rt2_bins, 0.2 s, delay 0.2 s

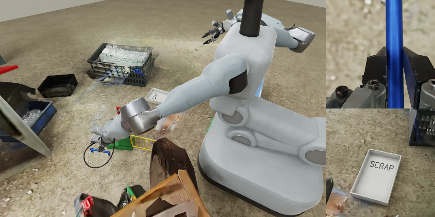R 303 -437 543, 74 33 -58, 42 -91 1, 101. L 595 456 126, 48 14 -87, 29 -96 1, 13. Camera -36 773 1090, 34 -62 -71, -88 -48 0

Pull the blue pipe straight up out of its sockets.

0 128 128 128 128 128 128 0 129 131 119 128 129 126 255
